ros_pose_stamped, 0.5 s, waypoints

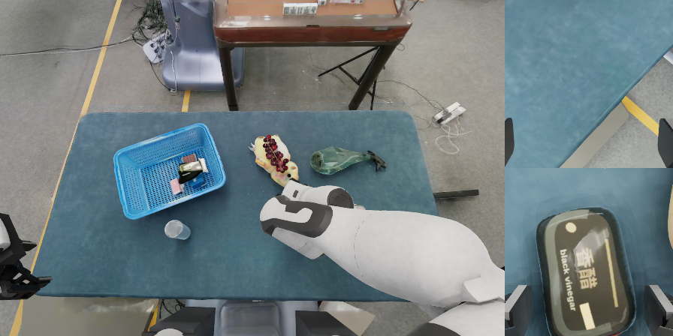R 462 -123 23, 20 23 -95, 89 -44 8, 67. L 253 471 309, 0 0 -100, -75 -66 0, 85. Camera 271 -22 872, 36 4 -93, 3 -100 -3
right_pose: {position: {x: 0.4621, y: -0.1230, z: 0.0226}, orientation: {x: -0.836, y: -0.527, z: -0.147, w: 0.043}}
right_gripper: {position: 0.0665}
left_pose: {position: {x: 0.2528, y: 0.4710, z: 0.3092}, orientation: {x: -0.911, y: 0.411, z: 0.003, w: 0.001}}
left_gripper: {position: 0.0849}

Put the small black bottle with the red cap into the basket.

right_pose: {position: {x: 0.4635, y: -0.1257, z: 0.0220}, orientation: {x: -0.833, y: -0.532, z: -0.146, w: 0.039}}
left_pose: {position: {x: 0.2527, y: 0.4710, z: 0.3092}, orientation: {x: -0.911, y: 0.411, z: 0.003, w: 0.001}}
